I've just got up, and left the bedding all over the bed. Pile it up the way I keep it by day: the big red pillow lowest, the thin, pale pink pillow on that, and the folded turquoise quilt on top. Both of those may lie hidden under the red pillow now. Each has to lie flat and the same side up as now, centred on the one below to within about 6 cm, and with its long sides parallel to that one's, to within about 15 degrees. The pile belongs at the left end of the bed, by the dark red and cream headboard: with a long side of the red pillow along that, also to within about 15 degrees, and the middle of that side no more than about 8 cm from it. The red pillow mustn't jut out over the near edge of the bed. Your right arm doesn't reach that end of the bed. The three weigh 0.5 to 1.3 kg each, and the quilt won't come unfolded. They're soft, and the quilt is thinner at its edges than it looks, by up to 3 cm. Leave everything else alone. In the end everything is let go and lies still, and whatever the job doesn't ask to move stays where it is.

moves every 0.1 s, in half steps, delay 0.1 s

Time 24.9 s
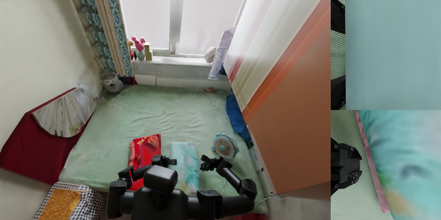C550 R595845354464592515541501591000e623733277 L518852352536593498492501400083e433771308

R502534496500510504500 L498532498498498496500e494500498
R504526498500506504500 L496524500
R502520500 L494518502500500498500
R502518500500504502500 L496516500
R500516498 L496514500
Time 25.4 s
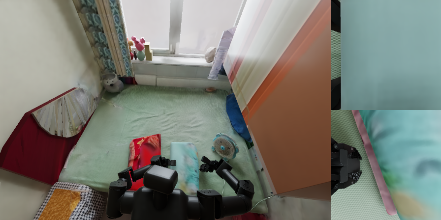C550 R595852354462591518547501589000e622736277 L519857352538592498492501400083e432772307

R500514498 L498512502
R500512498 L502508500
R500508498 L502506500
R502510498 L500506500
R502510500 L500508500
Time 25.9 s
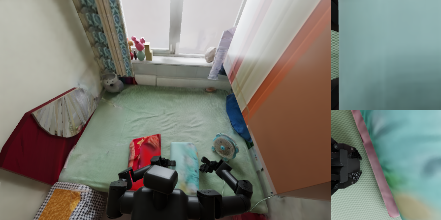C550 R595854354462590519547502588000e621738278 L518860352538592498492501400083e433772307

R500508498 L500506500
R500504498
Le494494508
Le494494508
L496500504
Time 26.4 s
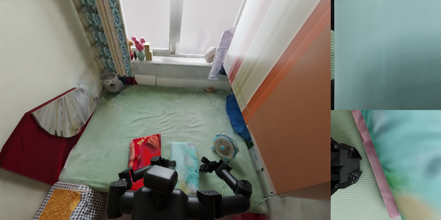C550 R595855354462590519547502588000e620739278 L519861352539592497492500400083e433772307

L496500502
hold
hold
hold
hold
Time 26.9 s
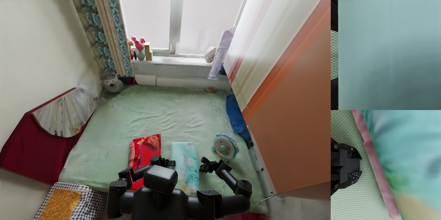C550 R595856354462591519547502588000e620739278 L518861352538592497492500400083e433772308

hold
hold
R502502500500502498500 L502502502
R502504500 L504504502500498498500
R502506500500502496500 L510506504
R506508500498504492500 L514508501500498496500
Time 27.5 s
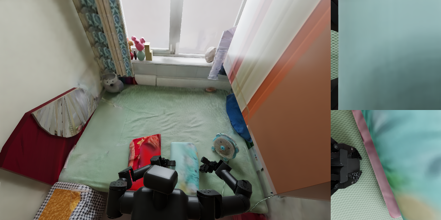C550 R595856354463591519548501588000e620739278 L518861353539592498493501400083e433772308

R506508498498504494500 L512506499
R506508496500502494500 L508506500498498498500
R506510494498502494500 L510506500
R506512492498504494500 L512506501500496498500
R508512492 L510506502
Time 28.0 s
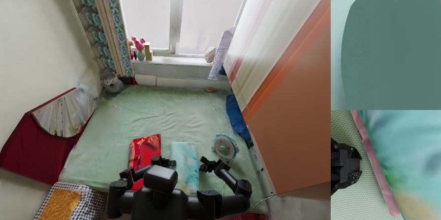C550 R595856355466592520550499587000e620739279 L520863353540592498494501400083e435772308

R506510490 L508506500e504496508
R505510488 L506504498e500494510
R505512488 L500504496
R505512488 L496504496
R505510488 L496504496
